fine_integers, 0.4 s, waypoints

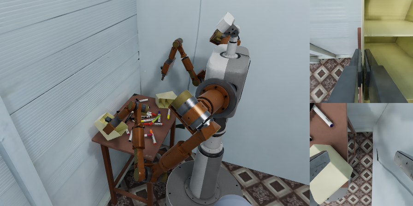R 425 -457 180, 27 2 -96, 0 -100 -2, 84. L 538 207 128, 62 -3 -78, -4 -100 1, 2. Camera -75 994 971, 31 -77 -56, -93 -37 0
42482,-45700,17973,-30903,67,-4304,8369,53839,20698,12780,29459,-624,10251,188

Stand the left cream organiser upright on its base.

42501,-45706,17937,-30901,71,-4288,8369,54418,20639,12622,30339,-461,7323,0
